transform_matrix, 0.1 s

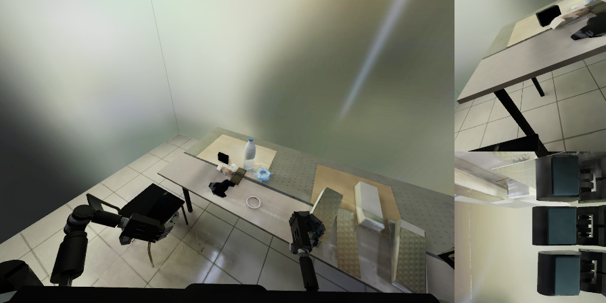R 402 -449 130, -8 -99 -13, -76 14 -63, 0, tips -112 -77 120, -79 -72 107, -56 -90 107, -35 -108 99. L 471 400 117, 90 27 -34, 28 -96 -2, 114, tips -111 42 144, -161 174 130, -136 197 129, -109 216 121. Base. Camera 38 0 904, 79 1 -61, 1 -100 1
right matrix: -0.639 -0.765 -0.080 0.402 -0.048 0.143 -0.989 -0.449 0.767 -0.628 -0.128 0.130; gripper: 0.000; thumb: -0.112 -0.077 0.120; index: -0.079 -0.072 0.107; middle: -0.056 -0.090 0.107; ring: -0.035 -0.108 0.099
left matrix: 0.330 0.279 0.902 0.471 0.077 -0.960 0.269 0.400 0.941 -0.019 -0.338 0.117; gripper: 0.114; thumb: -0.111 0.042 0.144; index: -0.161 0.174 0.130; middle: -0.136 0.197 0.129; ring: -0.109 0.216 0.121
base: 0.000 0.000 0.000

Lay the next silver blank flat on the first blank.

right matrix: -0.638 -0.766 -0.080 0.398 -0.049 0.144 -0.988 -0.451 0.769 -0.626 -0.129 0.130; thumb: -0.113 -0.077 0.120; index: -0.079 -0.072 0.106; middle: -0.055 -0.089 0.106
left matrix: 0.329 0.279 0.902 0.471 0.075 -0.960 0.269 0.400 0.941 -0.021 -0.337 0.117; thumb: -0.112 0.041 0.144; ring: -0.109 0.215 0.121
base: 0.000 0.000 0.001
